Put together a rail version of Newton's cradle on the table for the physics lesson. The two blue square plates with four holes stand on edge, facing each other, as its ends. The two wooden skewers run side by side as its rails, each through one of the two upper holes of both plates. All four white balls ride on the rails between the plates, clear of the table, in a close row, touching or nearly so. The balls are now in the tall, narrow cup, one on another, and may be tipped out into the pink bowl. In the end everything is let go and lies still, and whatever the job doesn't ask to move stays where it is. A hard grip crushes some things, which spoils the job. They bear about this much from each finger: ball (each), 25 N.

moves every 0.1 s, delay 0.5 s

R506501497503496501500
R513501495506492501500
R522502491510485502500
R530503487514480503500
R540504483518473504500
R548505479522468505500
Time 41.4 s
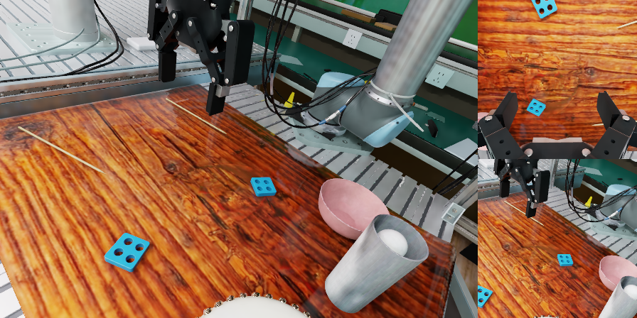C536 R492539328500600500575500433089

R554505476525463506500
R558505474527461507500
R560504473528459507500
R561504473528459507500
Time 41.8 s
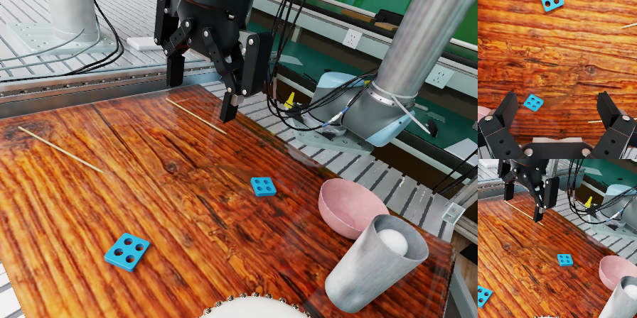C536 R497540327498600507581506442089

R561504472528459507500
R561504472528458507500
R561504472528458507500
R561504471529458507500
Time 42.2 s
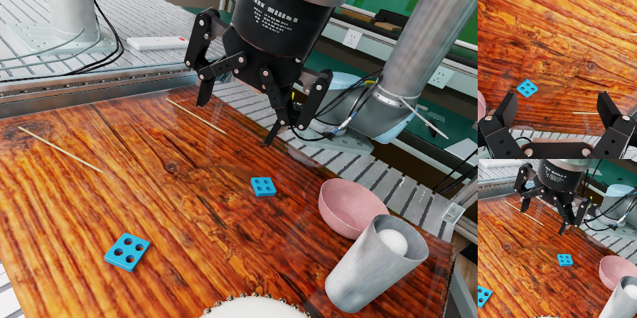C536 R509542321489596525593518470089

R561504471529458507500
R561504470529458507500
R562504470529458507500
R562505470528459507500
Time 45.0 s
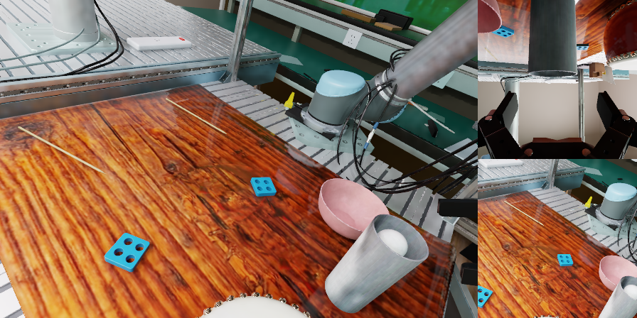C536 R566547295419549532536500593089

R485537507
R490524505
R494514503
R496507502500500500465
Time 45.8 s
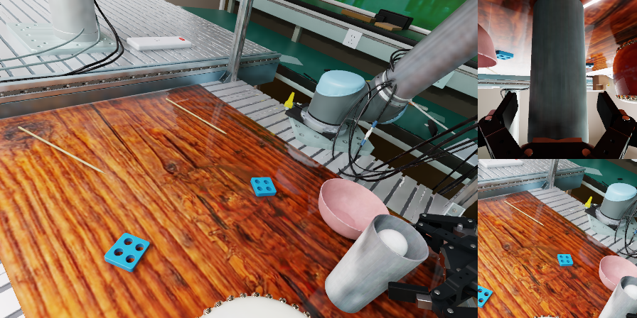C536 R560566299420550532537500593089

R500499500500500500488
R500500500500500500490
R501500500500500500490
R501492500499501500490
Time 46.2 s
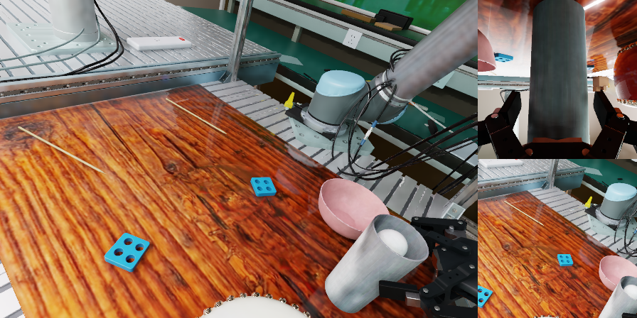C536 R560567300420550532537500593075

R501484500
R501480502489508502490
R502477503479514504490
R502480505466522505490
R503484507457528505490
R504490507451531503490
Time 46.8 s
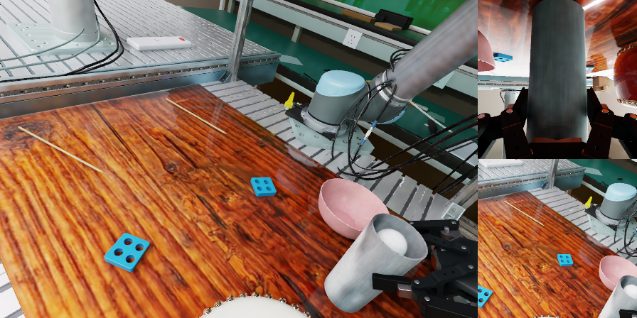C536 R560567300420550532537500593064

R504496508447533501490
R504501508445532498490
R505504508443531495490
R505508509442528492490
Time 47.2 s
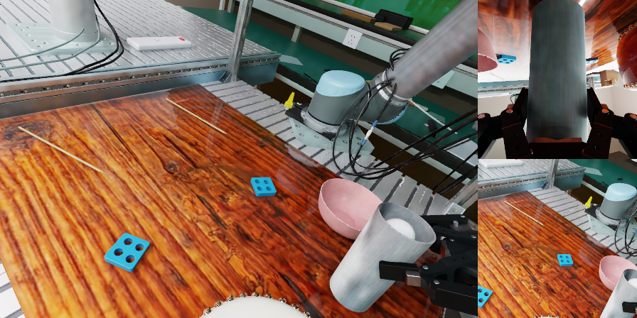C536 R560562300422553533546514588064

R506511510442525490490
R506513513441522487490
R507513515441519485490
R508510517442514486490
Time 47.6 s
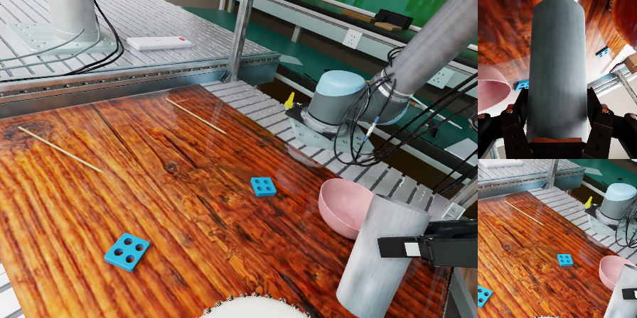C536 R561561302429565527566547559064

R508508518445510487490
R507504516452506492490
R506500514459503496490
R505498512468502500490
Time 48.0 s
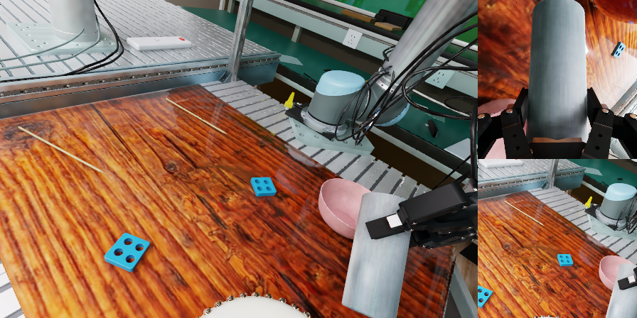C536 R562564305439579506579560516064

R504497510475501502490
R503496508481500503490
R502496506485500504490
R502496504488500503490
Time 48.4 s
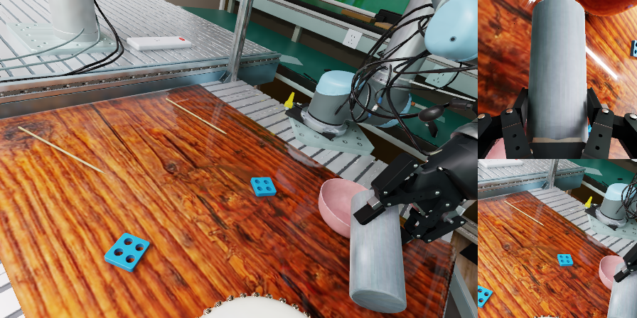C536 R563567308446581478584552485064

R501497503489500503490
R501497503491500503490
R501498502492500502490
R501499502494500502490
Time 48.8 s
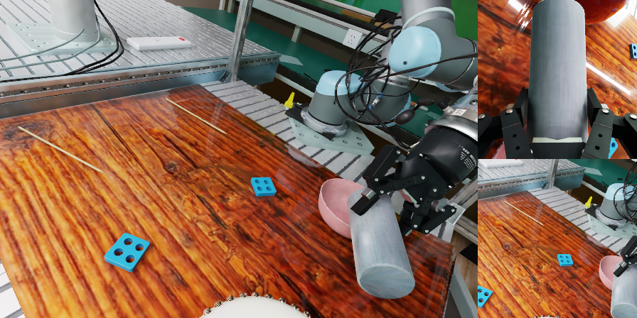C536 R564566311446573458584545470064

R501499501496500501490
hold
hold
hold
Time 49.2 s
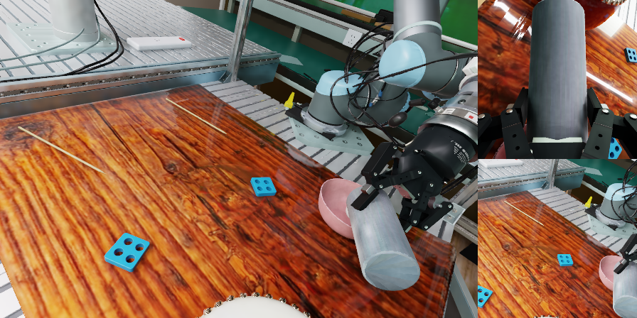C536 R564566312444567451583545466064

hold
hold
hold
hold
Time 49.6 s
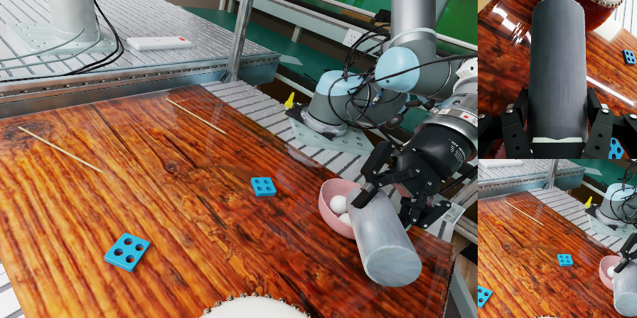C536 R565565312443564448582544464064

hold
hold
R500501499504500499490
R499501497508500498490
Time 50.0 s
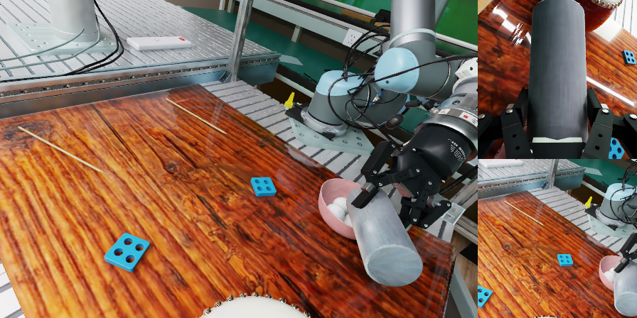C536 R565565312443564448582544464064

R498501493520500495490
R497500490530500493490
R496498485542499497490
R495497482550498501490
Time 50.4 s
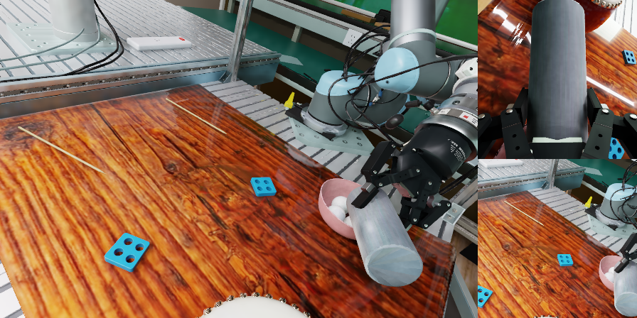C536 R565565312443564448582544464064

R495494481555494506490
R495490481557491510490
R497486482558487512490
R498484482558484513490
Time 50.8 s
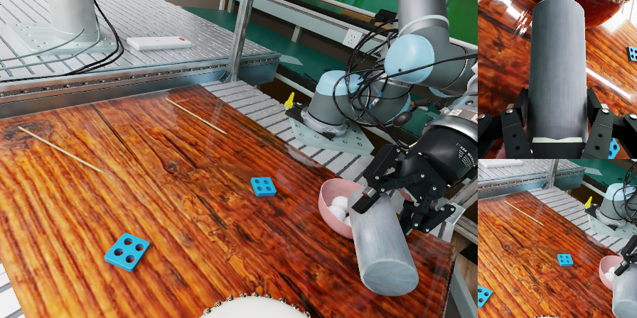C536 R564566310445572458584546471064

R499484483557480512490
R500485484557477511490
R500488485556473508490
R501491486556471506490
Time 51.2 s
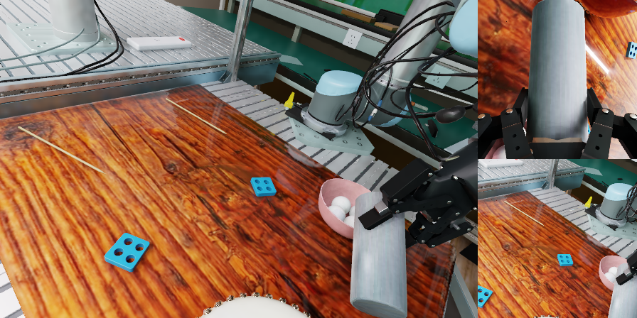C536 R563565306443582490582557497064

R501495486555469502490
R501499487554467500490
R501502488549469497490
R501505489545471495490
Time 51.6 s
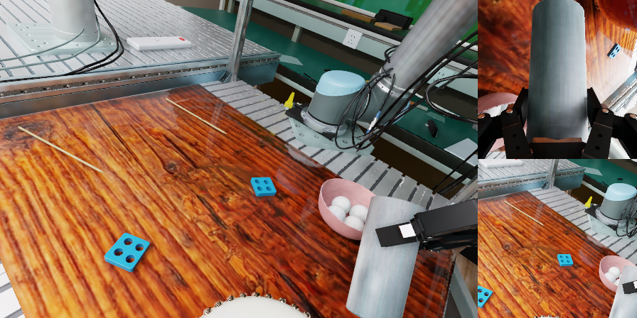C536 R563562302434573519573557537064

R501512491534478496490
R500519493524484497490
R500519496514490498490
R500518497508495499490
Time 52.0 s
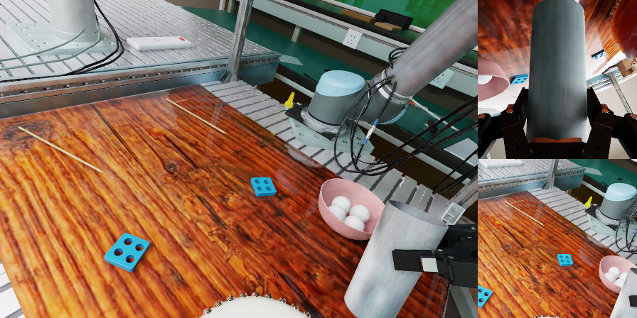C536 R563560299425558531557533575064

R500513499504497499490
R500508499
R500505500
R500503500
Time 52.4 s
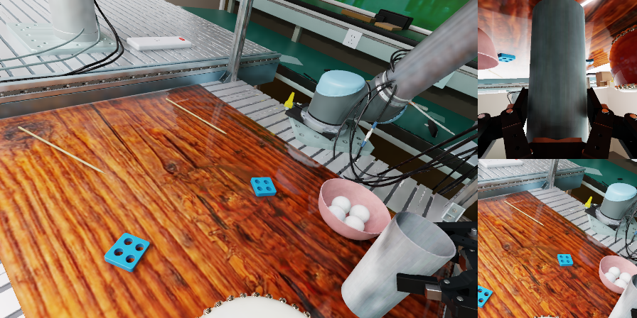C536 R563563297420551533541505591064

R500502500500500500525
R500501500500500500525
R500500500500500500525
R500500500500500500525
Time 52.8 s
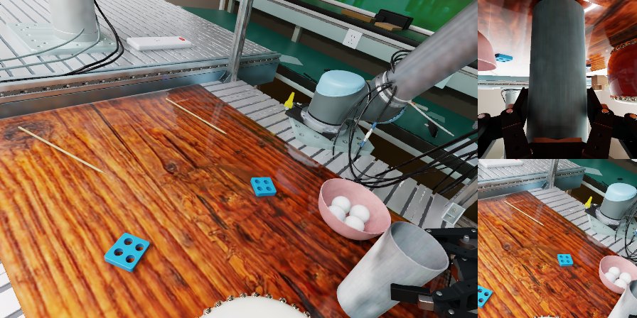C536 R563566296420550532537500593064

R500500500500500500523
R500500500500500500507
hold
hold
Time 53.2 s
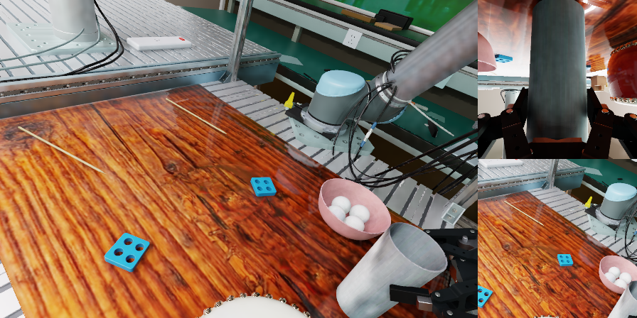C536 R563566296420550532537500593065

R500492500
R500484500
R500461499
R500439499
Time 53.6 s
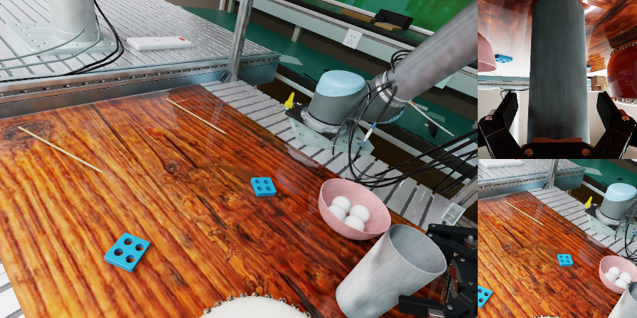C536 R563566296420550532537500593089

R490440516499494497486
R479448534499488495486
R468472553499481492486
R459493567499477491490
R455512575499474490491
R453525579499473490500
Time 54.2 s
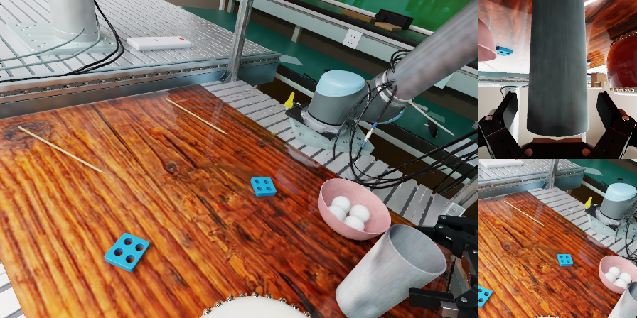C536 R563560296420550532537499593089

R453536580499472490500
R453544579499473490500
R455550577499473490500
R457554575499474490500
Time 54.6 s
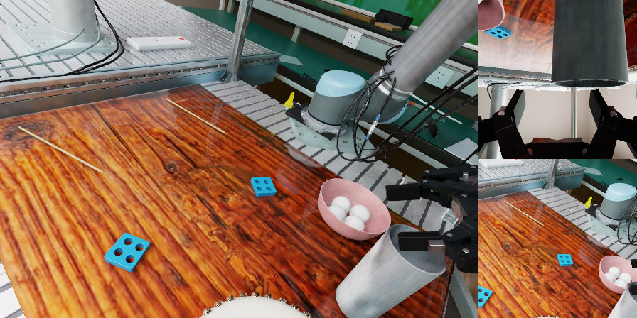C536 R557551306419555521524498597075

R462552567499476491500
R466547560498479492500
R474537546498483495500
R481527535499487496500
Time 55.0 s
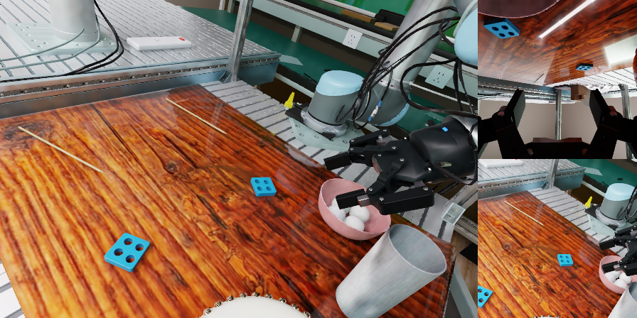C536 R547558323421562505504497600075

R488517522499492498500
R493509513499495499500
R496504506
R498501503
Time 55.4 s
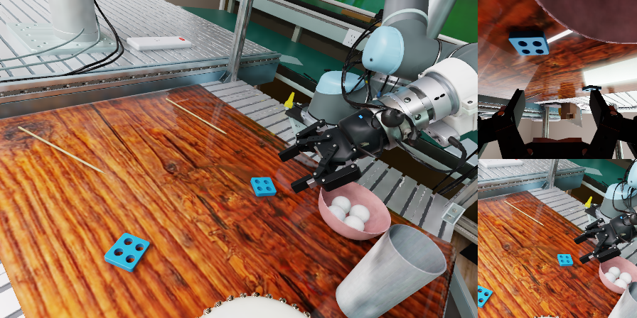C536 R535572342429569488481498598075

hold
hold
hold
hold
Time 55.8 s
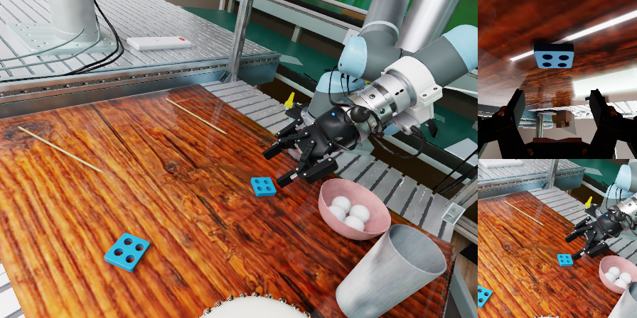C536 R532578348432571482473499596075

hold
hold
hold
R500507500500500500489
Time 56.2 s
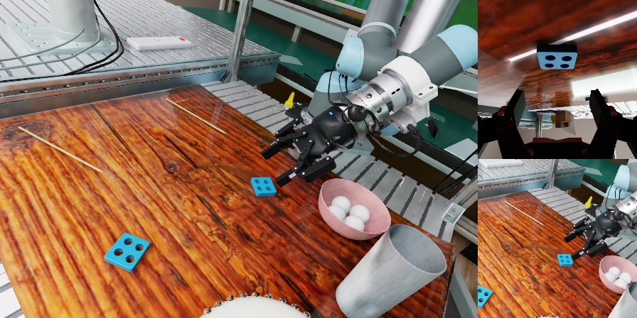C536 R531578349432571480472500596075

R500514501500500500489
R500523501500500500489
R500530501
R500527501501500500494
R500523501
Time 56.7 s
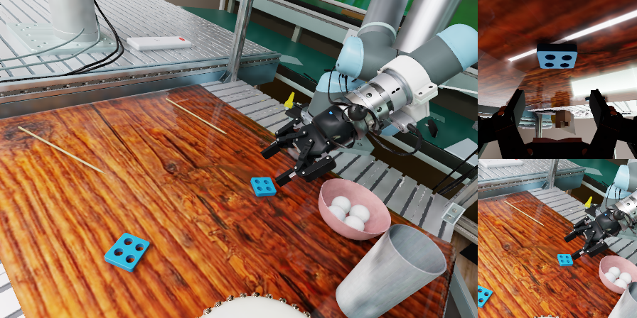C536 R531578349432571480472500596075

R500516501
R500510501
R500506501
R500503501
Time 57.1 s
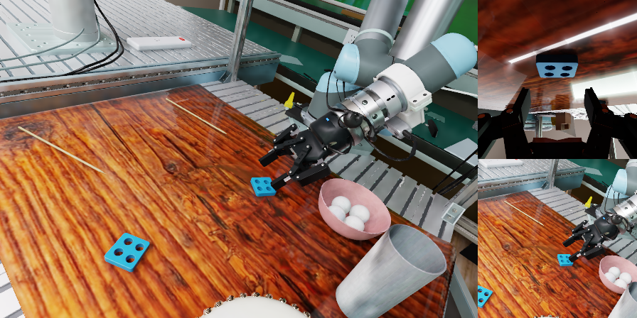C536 R531582349432570480472501596064

hold
hold
R500500500500500500470
R500500500500500500470
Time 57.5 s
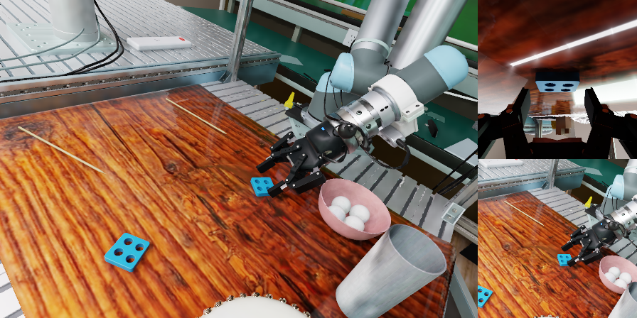C536 R531586349432571480472500596064

R500500500500500500470
hold
R500499500500500500476
R500499500500500500489
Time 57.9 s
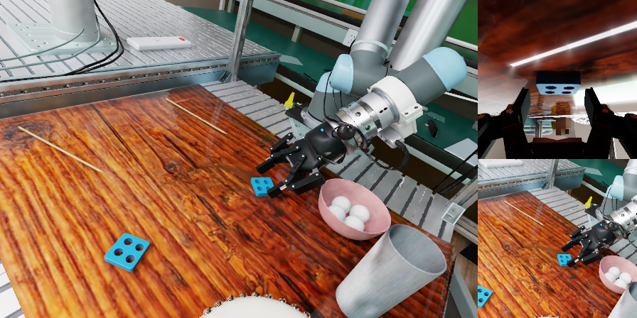C536 R531587349432571481472500596064

R500492500500500500489
R500484500500500500489
R498470495498503493490
R496459490496507487490
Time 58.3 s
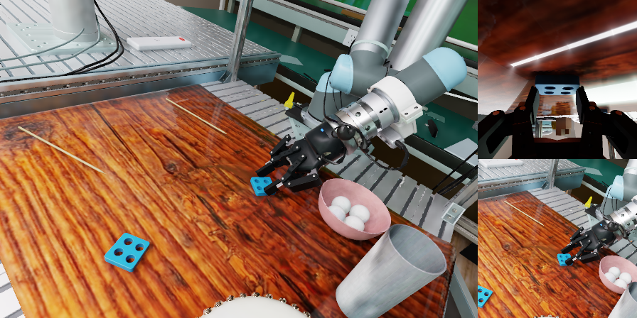C536 R531587349432571481472500596045

R493465483493513474490
R491474477490519464490
R490484472488523455490
R489490469487526450490
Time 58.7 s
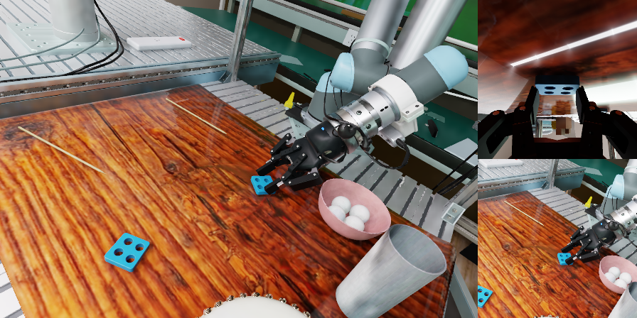C536 R531586349432571481472500596045

R488493467486527448490
R488495465486528446490
R487495464486528446490
R486495463486529446490
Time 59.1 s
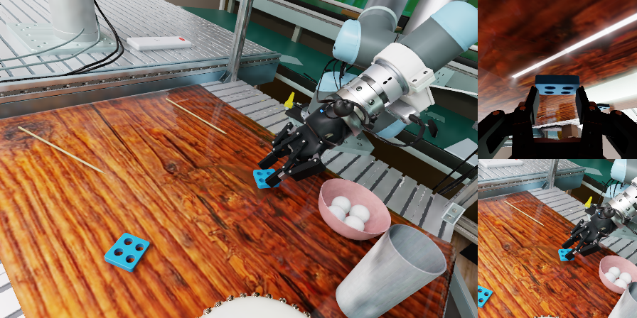C536 R530579345444581483482508598045

R485495463486529446490
R484495462486529446490
R484495462486529446490
R483495462486528446490
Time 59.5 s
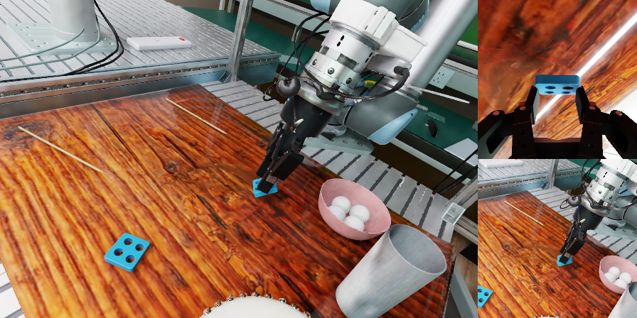C536 R528578339475595483506519598045

R485504467488524454490
R486514473490521461490
R489520481493515474490
R492524488496509484490
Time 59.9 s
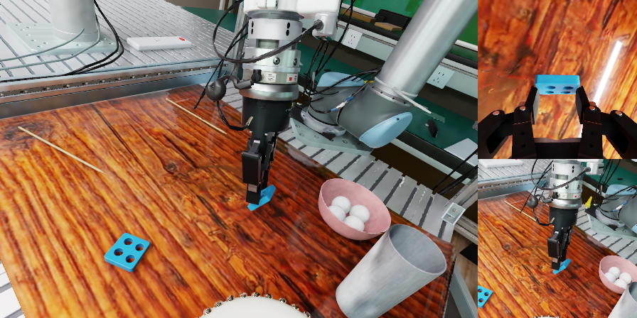C536 R525577330514596474537519591045

R495519494498505491490
R497513497499503495490
R498508499
R499505499
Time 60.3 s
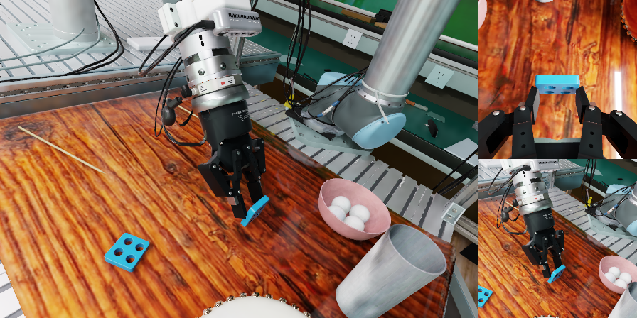C536 R522578321546578457563505577045

R499503500
hold
hold
hold
